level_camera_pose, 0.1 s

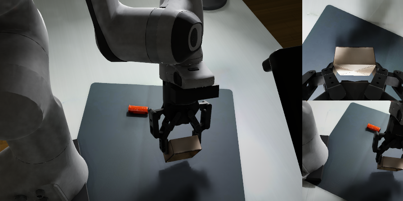R 65 635 442, 3 88 -47, -94 -14 -31, 65. Camera 700, 0 74 67, 100 0 0
R516659360503588453406486469065

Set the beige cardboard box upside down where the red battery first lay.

R514659361497593464410482461065
